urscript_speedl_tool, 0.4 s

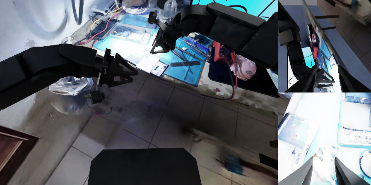R 61 357 426, -60 79 13, 21 1 98, 39. L -25 301 235, 92 40 1, -40 92 4, 40. Base. Camera 374, 0 86 51, 100 0 0

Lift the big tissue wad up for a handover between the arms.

speedl(in_tool([0.005, -0.003, 0.001, -0.04, -0.01, 0.05]), a=5) # right
rq_move(136) # right
speedl(in_tool([0.000, 0.000, 0.000, 0.00, 0.00, 0.00]), a=5) # left
rq_move(154) # left
set_base([0.000, 0.000, 0.000])
